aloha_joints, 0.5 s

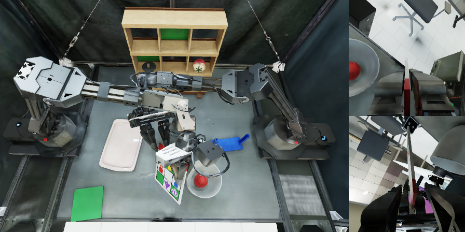R joints -9 46 -40 60 108 41, -105 26 206, -87 -24 -43, 44 -75 -49, 31. L joints -4 30 -23 -50 80 50, -204 -33 205, -76 -2 -65, -44 75 50, 5. Camera -259 -7 723, 46 -1 -89, 1 -100 2
[-0.069, 0.531, -0.400, -0.872, 1.395, 0.864, 0.08, -0.149, 0.801, -0.700, 1.045, 1.890, 0.716, 0.51]

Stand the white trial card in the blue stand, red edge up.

[-0.069, 0.531, -0.400, -0.872, 1.395, 0.864, 0.00, -0.134, 0.791, -0.665, 1.042, 1.865, 0.700, 0.43]
